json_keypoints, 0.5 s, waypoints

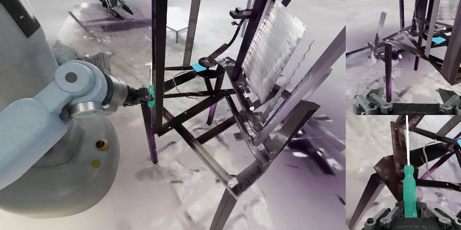R 411 -56 600, 39 60 -71, 90 -8 43, 19. L 309 410 716, 77 -36 -52, -39 -92 7, 91. Camera 461 -521 1026, 5 67 -74, 100 -7 0
{"right": {"points": [365.2, -127.7, 684.3, 393.8, -54.7, 591.3, 429.1, -57.8, 608.1]}, "left": {"points": [216.5, 453.3, 779.2, 287.7, 358.7, 720.1, 330.6, 461.1, 712.8]}}

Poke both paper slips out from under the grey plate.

{"right": {"points": [365.2, -132.4, 684.1, 402.5, -52.2, 602.4, 420.7, -55.4, 610.0]}, "left": {"points": [220.8, 428.3, 770.3, 292.7, 332.5, 717.8, 334.5, 427.1, 705.8]}}
